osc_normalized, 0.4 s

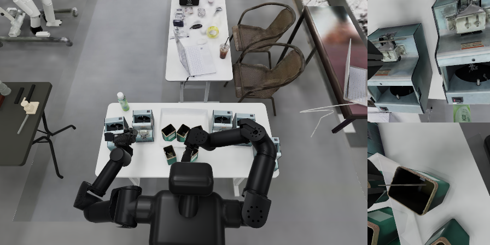R 420 -27 183, 27 -8 -96, 30 95 0, 11. L 487 341 182, 59 -8 -80, 80 1 60, 2. Camera -109 6 1426, 48 3 -88, 4 -100 -1

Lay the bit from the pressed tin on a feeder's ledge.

[-0.002, 0.000, 0.003, 0.000, 0.001, -0.002, 0.77, -0.242, 0.602, -0.110, -0.043, 0.011, 0.110, 1.00]
